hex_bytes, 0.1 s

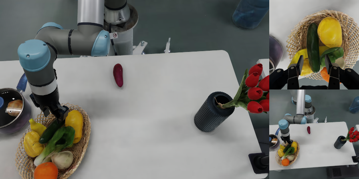R -290 735 276, -12 97 -22, 89 0 -46, 54. Camera 858, 1 88 47, 100 -1 0

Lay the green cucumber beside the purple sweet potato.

7FF7FC80C800800800630
